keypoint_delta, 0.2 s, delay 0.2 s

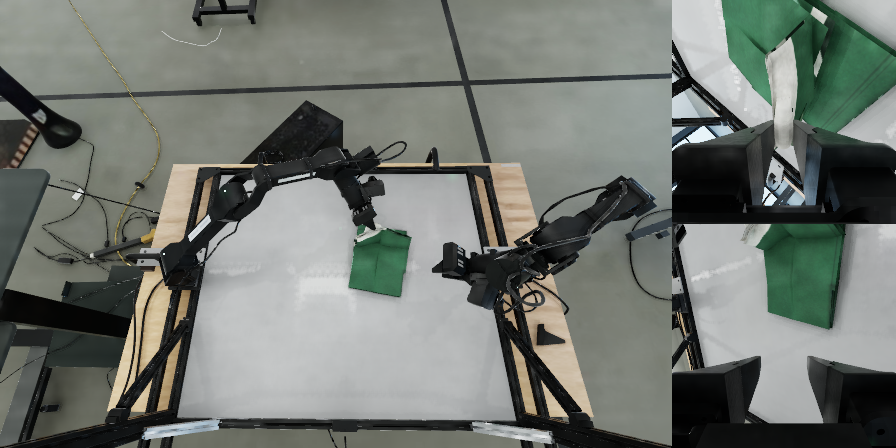R 233 718 207, -66 74 11, 73 67 -10, 37. L 88 824 375, 50 67 -55, -6 66 75, 12. Camera 915, -2 91 42, 100 2 0

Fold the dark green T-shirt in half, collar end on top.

R500500500497497500503503499 L501527511503486483502500503
